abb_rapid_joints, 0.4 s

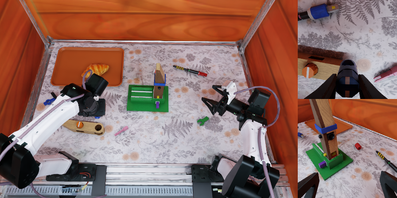R joints -23 61 34 -13 -68 -38, 288 -266 212, 65 72 -25, 74 -67 0, 77. L joints -29 73 58 -62 -9 -31, 233 211 142, 26 3 -96, 4 -100 -2, 25. Camera -146 5 957, 48 -2 -88, 0 -100 3
T_ROB_R: MoveAbsJ [-23.3,61.0,33.7,-12.9,-68.0,-38.1], vmax, fine, tool0;
T_ROB_R: g_MoveTo 76.8;
T_ROB_L: MoveAbsJ [-29.3,73.0,58.1,-62.0,-9.1,-30.6], vmax, fine, tool0;
T_ROB_L: g_MoveTo 24.8;

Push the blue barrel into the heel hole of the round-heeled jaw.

T_ROB_R: g_MoveTo 77.6;
T_ROB_L: MoveAbsJ [-31.1,65.2,53.0,-64.2,-6.4,-24.5], vmax, fine, tool0;
T_ROB_L: g_MoveTo 0.0;
